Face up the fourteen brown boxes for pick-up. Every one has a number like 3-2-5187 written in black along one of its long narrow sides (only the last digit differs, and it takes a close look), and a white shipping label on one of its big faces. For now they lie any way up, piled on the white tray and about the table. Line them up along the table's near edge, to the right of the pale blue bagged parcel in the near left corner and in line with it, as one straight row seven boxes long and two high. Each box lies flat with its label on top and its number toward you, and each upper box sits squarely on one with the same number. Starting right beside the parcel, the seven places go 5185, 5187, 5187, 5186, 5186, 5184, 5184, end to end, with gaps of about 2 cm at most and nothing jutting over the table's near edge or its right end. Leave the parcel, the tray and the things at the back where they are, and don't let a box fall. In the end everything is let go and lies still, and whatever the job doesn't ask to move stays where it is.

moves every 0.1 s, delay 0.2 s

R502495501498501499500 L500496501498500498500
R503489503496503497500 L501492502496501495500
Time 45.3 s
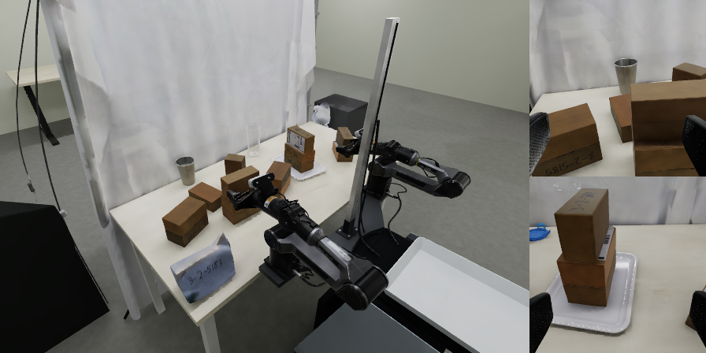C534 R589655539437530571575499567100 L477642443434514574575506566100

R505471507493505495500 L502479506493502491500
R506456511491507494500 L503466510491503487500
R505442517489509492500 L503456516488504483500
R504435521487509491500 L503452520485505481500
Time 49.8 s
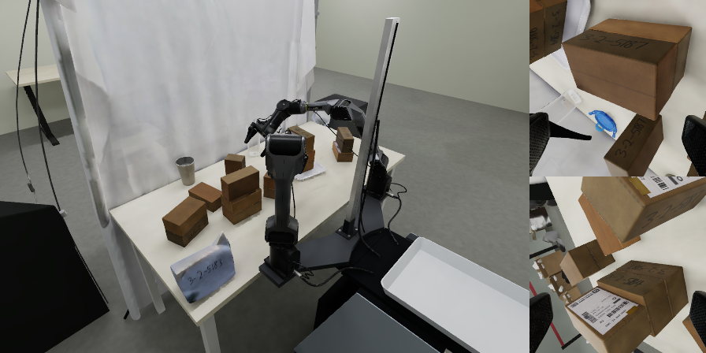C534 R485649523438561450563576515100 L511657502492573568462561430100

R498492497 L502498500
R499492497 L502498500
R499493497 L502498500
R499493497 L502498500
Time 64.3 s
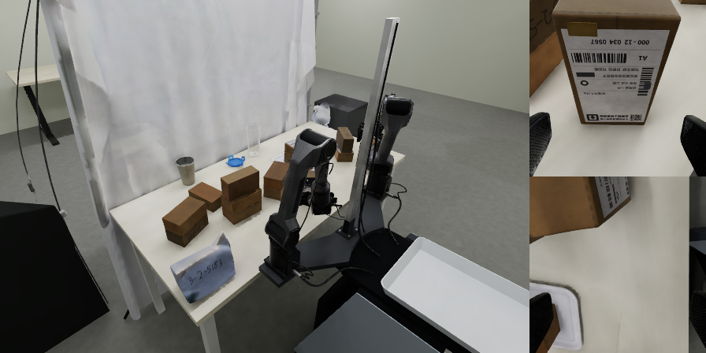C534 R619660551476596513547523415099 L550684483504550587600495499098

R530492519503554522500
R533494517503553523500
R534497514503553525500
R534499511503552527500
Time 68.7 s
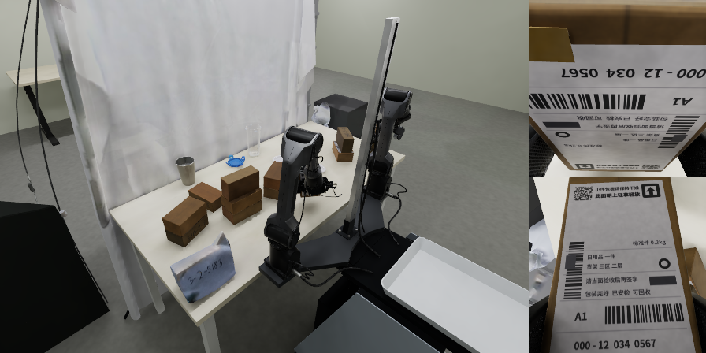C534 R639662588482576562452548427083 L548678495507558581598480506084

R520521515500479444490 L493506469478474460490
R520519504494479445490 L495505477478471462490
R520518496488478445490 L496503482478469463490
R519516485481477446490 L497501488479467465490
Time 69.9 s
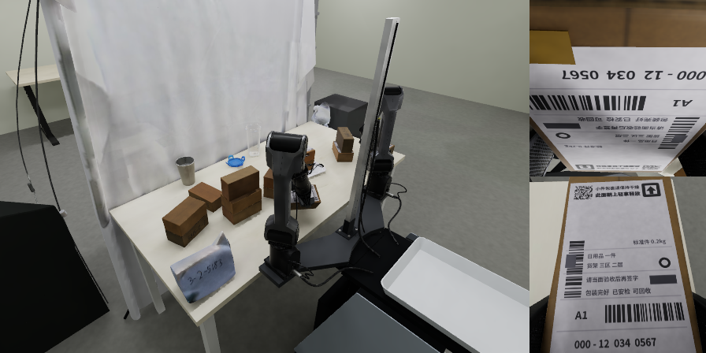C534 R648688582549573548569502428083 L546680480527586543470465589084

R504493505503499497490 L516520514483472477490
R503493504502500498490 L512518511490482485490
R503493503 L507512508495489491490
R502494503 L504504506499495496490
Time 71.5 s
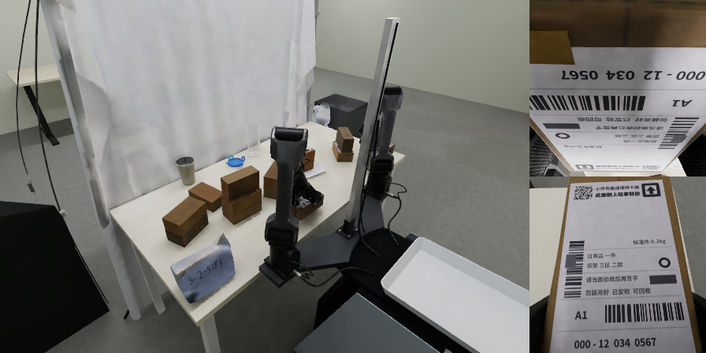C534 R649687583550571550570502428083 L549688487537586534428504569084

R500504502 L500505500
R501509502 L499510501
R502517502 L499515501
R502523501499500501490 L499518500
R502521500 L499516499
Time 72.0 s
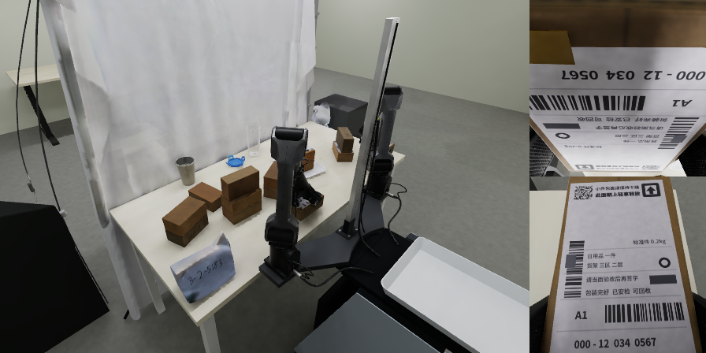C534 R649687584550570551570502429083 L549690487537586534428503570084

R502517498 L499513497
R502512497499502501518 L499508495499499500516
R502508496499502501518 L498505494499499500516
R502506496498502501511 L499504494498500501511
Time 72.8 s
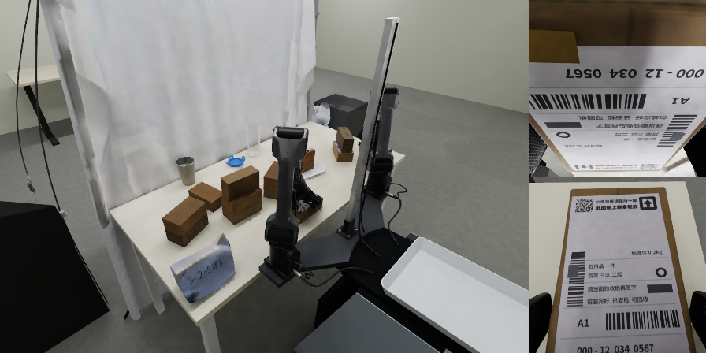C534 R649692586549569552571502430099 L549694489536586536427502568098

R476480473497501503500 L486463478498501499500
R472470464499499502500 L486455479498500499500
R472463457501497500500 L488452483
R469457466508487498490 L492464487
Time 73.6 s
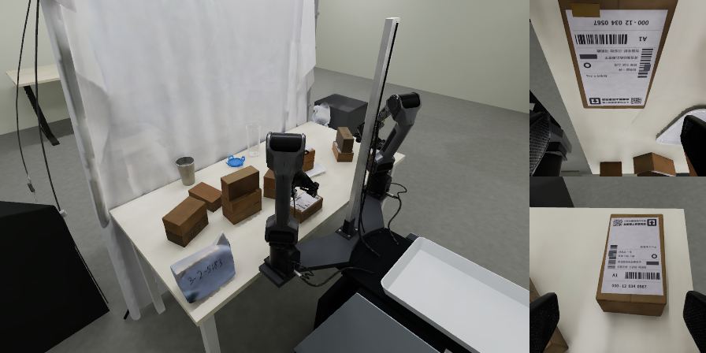C534 R634668573541559570581512443090 L543673483537585537428502569098

R427479502509453489500 L499498499
R442505502499463487500 L499498499
R458527503491475486500 L500498499
R480528504491488491500 L501502498
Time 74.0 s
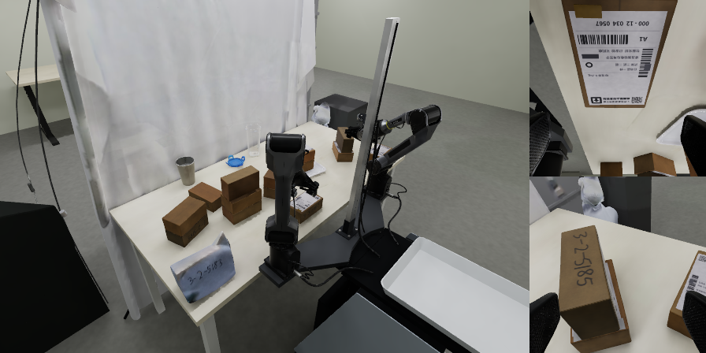C534 R613656574507543590598512487089 L543672483537586536428502569098

R492522505494495496500 L501507497499500501500
R497514503496498499500 L501506498
R498509501497499500500 L501506497
R499508498497499500500 L501506497
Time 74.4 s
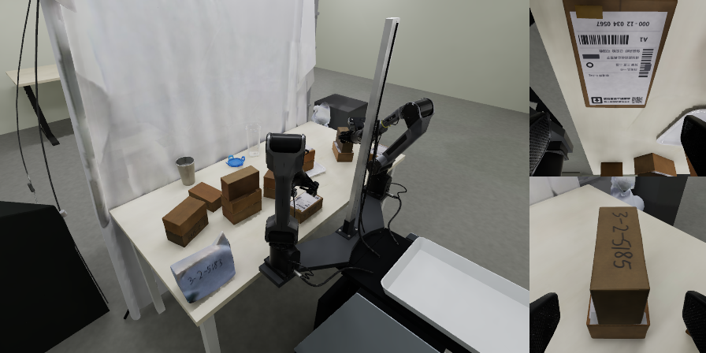C534 R607662575498547588600501502089 L543672483537586536428502569098

R499508498497499500500 L501506497
R499508498497499500500 L500506497
R499508497497499500500 L500506497
R499507497497499500500 L500505498
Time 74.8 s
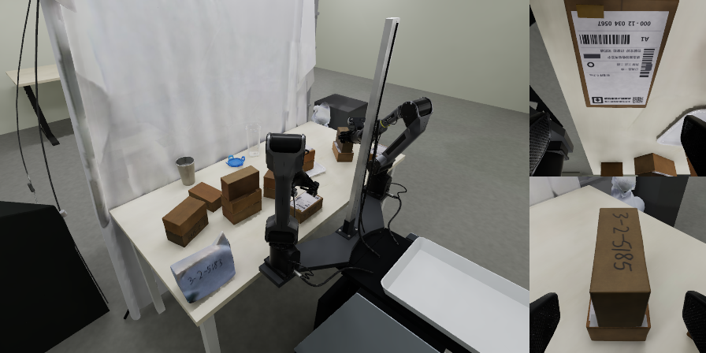C534 R607662576498547588600501502089 L543672483537586536428503569098

R499506498 L500504498
R500504498 L500502499
R500502499
hold
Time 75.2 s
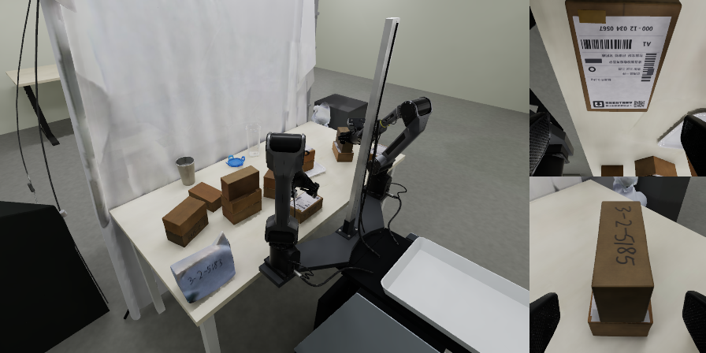C534 R606663575497549587600501503089 L543673482537586535428503569098

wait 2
R501502505 L496498497500503502500
R502503509501501500500 L491496494501506504500
R501506519 L480488487505516511500
R499508527 L471479482509525518500
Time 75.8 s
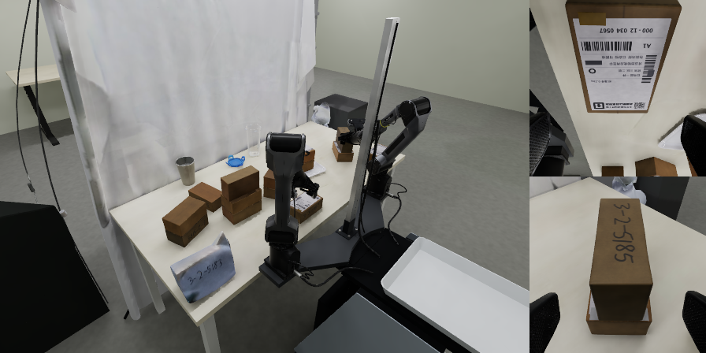C534 R607664576497550587600501503089 L543674482536587535428502570098

R499507534504500501500 L465471480513536525500
R498507536505500501500 L462467482514542529500
R498505533505500501500 L463465486514545531500
R498503530505500501500 L466462492515546532500
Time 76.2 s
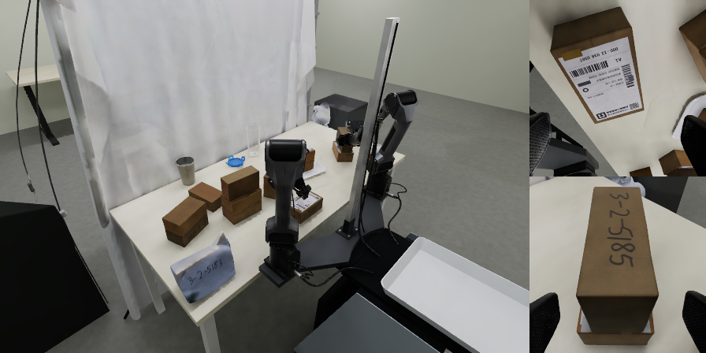C534 R607670583498552585600500502089 L535668476528589535452481586098

R499500523504500501500 L468459497514546533500
R499498517504500501500 L469458499514546533500
R499495511504500501460 L471456502512546533500
R500494508503500501460 L472456503511547534500
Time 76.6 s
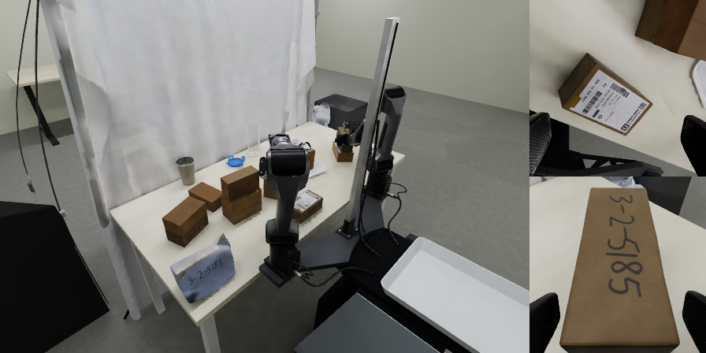C534 R607674590498551586600500502089 L524657472516592537510461592098

R500493506503500501469 L474454506510546535500
R500493506503500501487 L474453507509546535500
R499494505503500501489 L474453509508545535500
R499494505503501501489 L475454511506545535500
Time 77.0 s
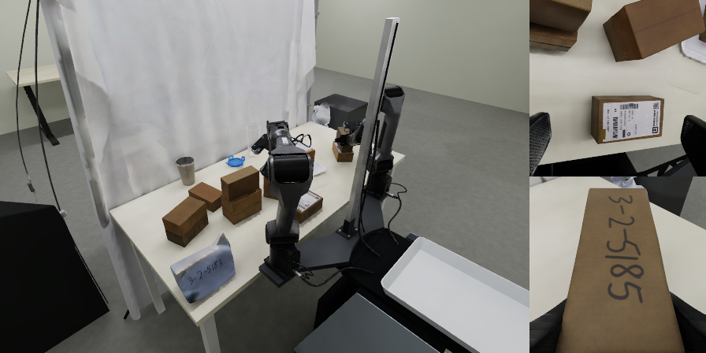C534 R607675591498551586600500503054 L515646472504590543567466566098

R500488504503501500489 L476456514505544536500
R502482502502501500490 L476457517503544537500
R500467500 L475459521502543538500
R496453498502498500490 L474459523501542538500
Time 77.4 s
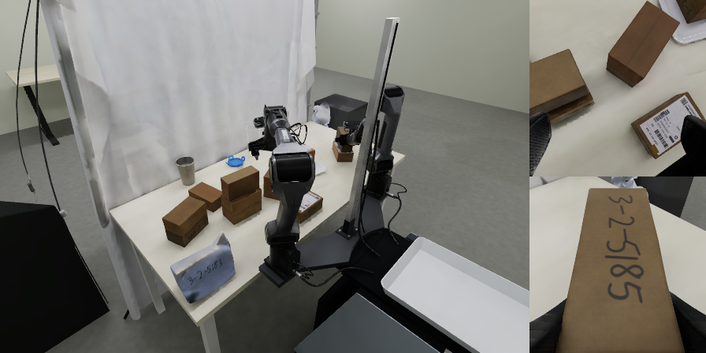C534 R607674592497551586600501503054 L505632476494586551598495520098

R475444491505486494490 L471461529501541539500
R454441483507473488490 L469463535501540540500
R439450478512463477490 L472482536500532533500
R434459475516458470490 L475498536499523525500
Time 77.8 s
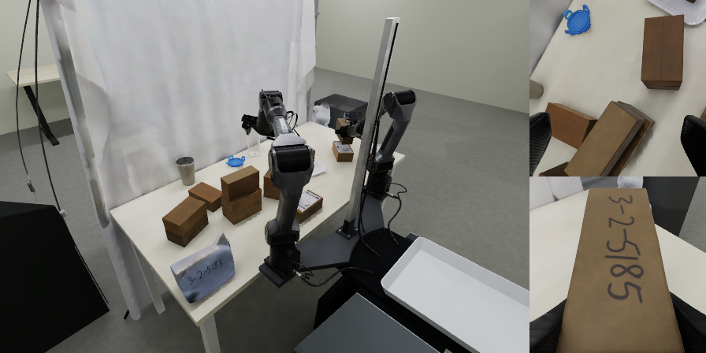C534 R603660590492548587600498510054 L495620486485581557589536473098

R435466476522459467490 L482507527500512514500
R436467477527460466490 L488508518501505507500
R434471476530461467490 L493501509502501503500
R433474474532462469490 L496498504
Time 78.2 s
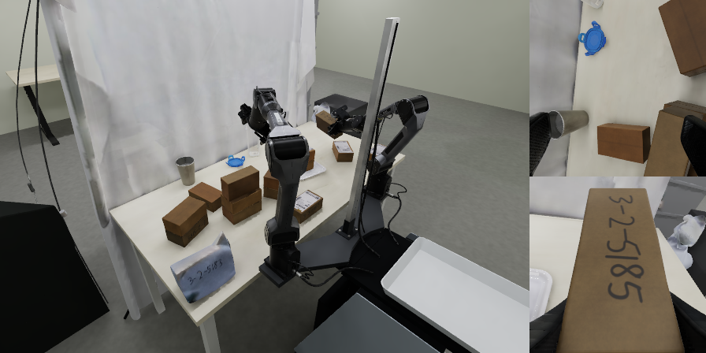C534 R583649582465541584579465550054 L487621496481578559568554450098

R432473471534463473490 L497497501
R431473468535463476490 L497497501
R430472463537464480490 L497497501
R430471459538464483490 L498497501
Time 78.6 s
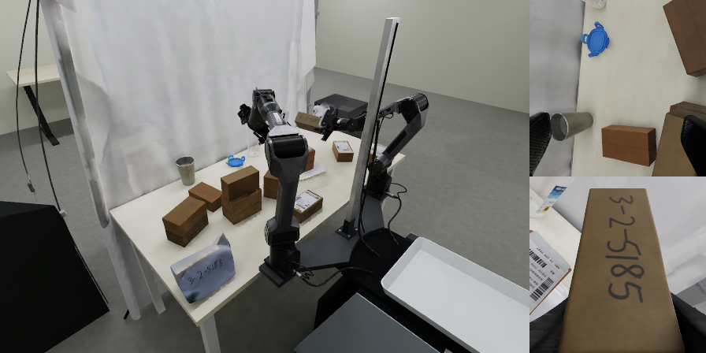C534 R562644574441532574533426558054 L486622498480577560567556450098

R432471453539465487490 L498497500
R434471448539465490490 L498498500
R436472443538466495490 L499498500
R438473439538466497490
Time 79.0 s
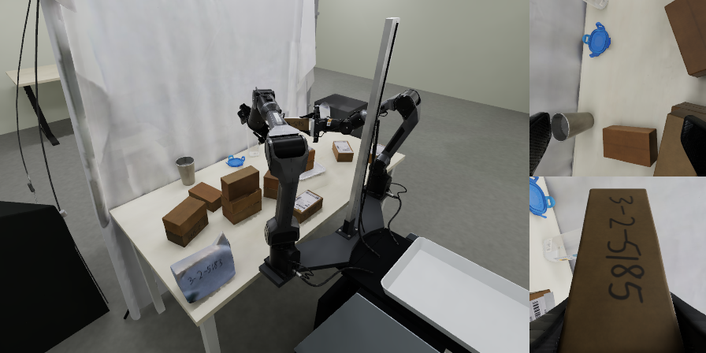C534 R539637562418521554495404529054 L485621498480577560567556451098

R442474434538467501490
R445476431537467503490
R449478428536467506490
R453480426536467508490
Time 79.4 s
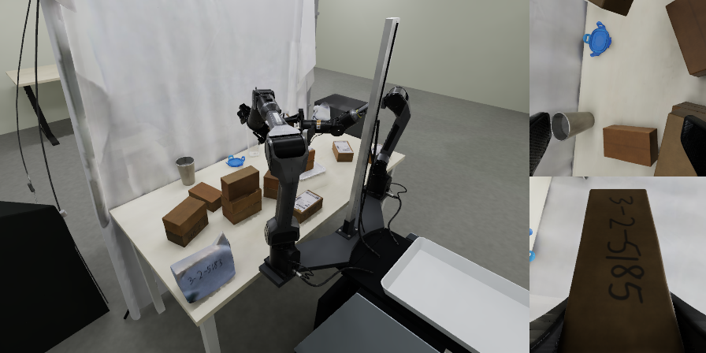C534 R518630543403510524486402484054 L485621498480577560567556451098

R461483432532470510490
R467486439528473511490
R479488460518482509490 L502496498501500499500
R487490477510490507490 L504493497502500498500
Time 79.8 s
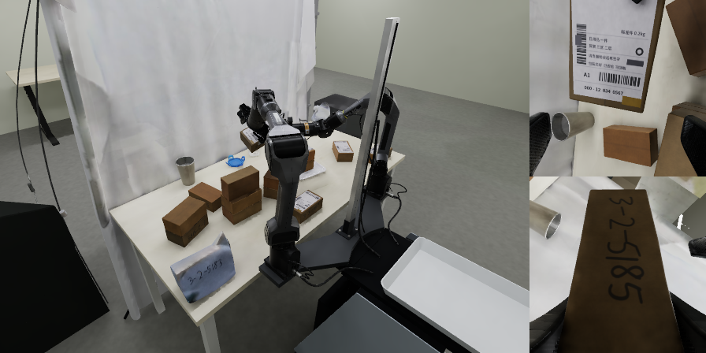C534 R500626521401503489504415447054 L485621498480577560567556451098

R495490490504496505490 L503493497
R498490496501498504490 L502495497
R500490497500499503490 L502497498
R500490497500499503490 L502498499
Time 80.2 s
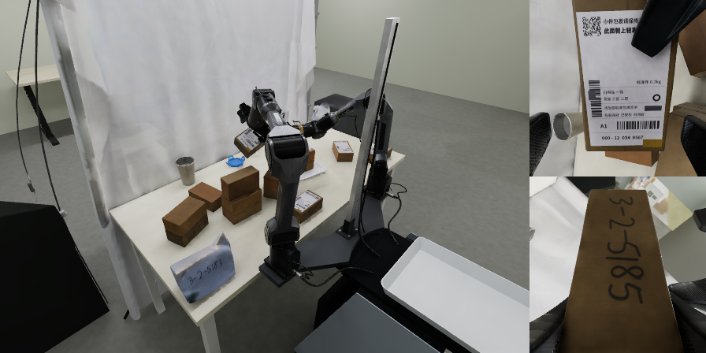C534 R495625513403501477514423438054 L485620498480576561567557451098

R500491497500499503490 L503498499
R500491497500499503490 L502498499
R500492498 L502498499
R500494498 L501499498
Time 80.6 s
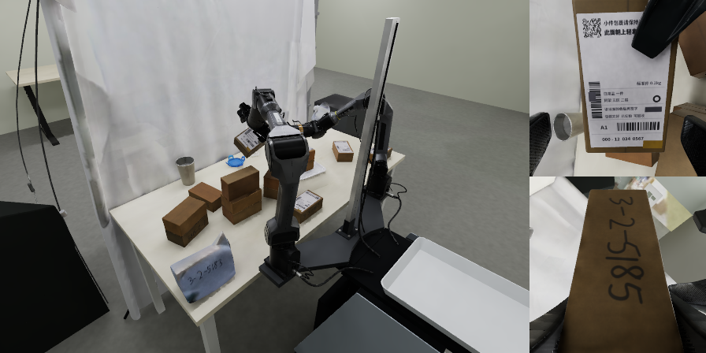C534 R495625513403500476515423438054 L485620498480576562567557452098

R500496499
R501498499
hold
hold
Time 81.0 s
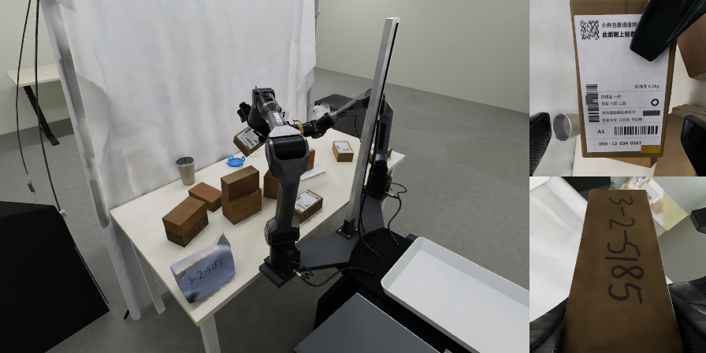C534 R495623512403499475517423438054 L486619498481576562567556452098

hold
L499505502500499500500
L498510504501497499500
L495521510501497499500
L493530516501497499500
L492531519
L492530520
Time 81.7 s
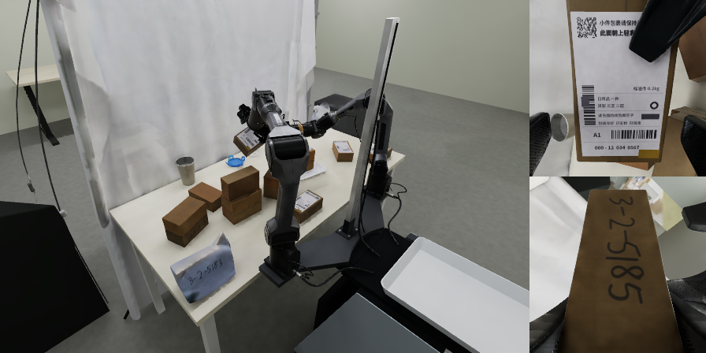C534 R495623512403499475517424438054 L485622499480576562569556454098

L493522516
L495516512
L496510507500499500470
L497508504500499500470
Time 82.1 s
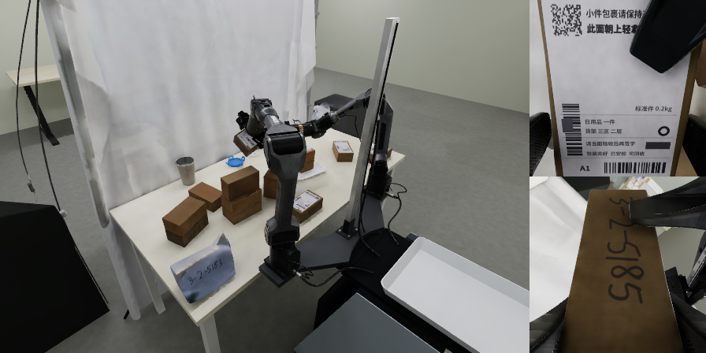C534 R495623512403498475517424438054 L484630504480576562569556454098

L497507502499499500483
L497506502500499501485
R500500500500500500535 L497506502500499501485
R500500500500500500536 L497506502500499500485
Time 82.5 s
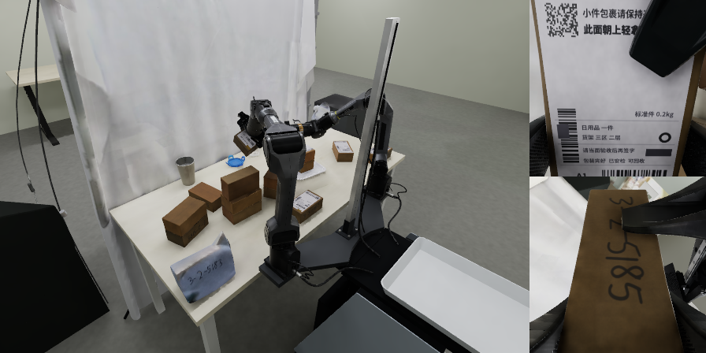C534 R495623512403498476517424438054 L484630505481576562570555454084

R500501500500500500524 L497504502
R499504501500501499505 L498500502
R505503503 L500497502
R512501504 L500498501
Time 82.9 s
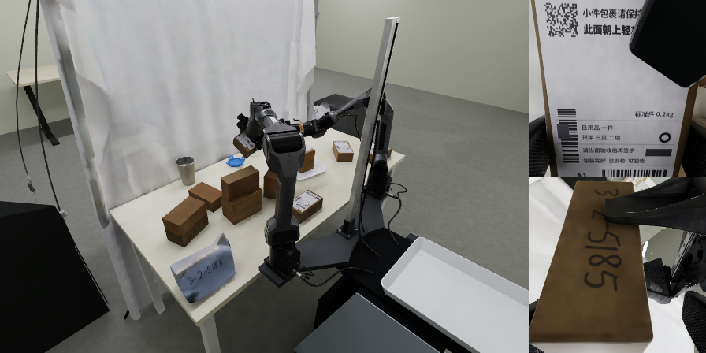C534 R496622512403497475519424438088 L483633505480577561570555454084

R529503508 L500498501
R542504511499499499500
R556510522495504496500
R564515530490508492500
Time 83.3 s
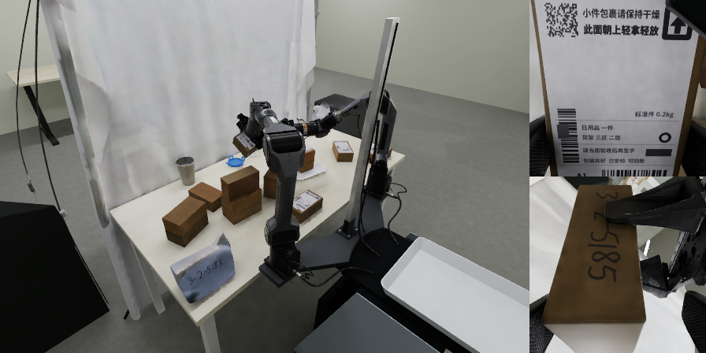C534 R501622513403497476517424438088 L483632505480576562570555455084

R557522548478520487512 L497497497
R546528560468530483512 L494495494500501500490
R535532565460535483506 L485490479
R530534567456537484500 L478486466
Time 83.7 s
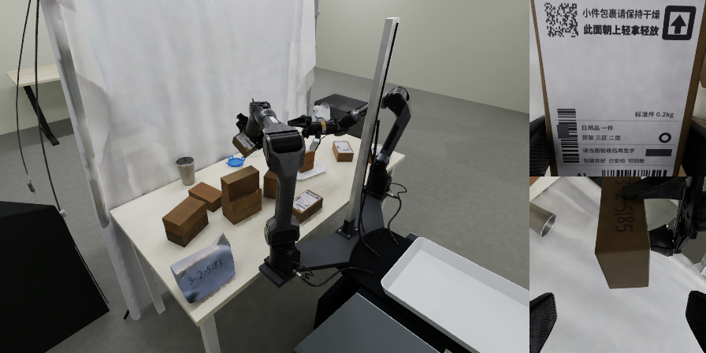C534 R521625525401502490504415448096 L482632505480576562570555455084

R527533563454537488500 L480487443498502501490
R525531559453537490500 L485493427497502502490
R524534552451538492500 L494510417491502503490
R523535548450538494500 L501524415487501504490
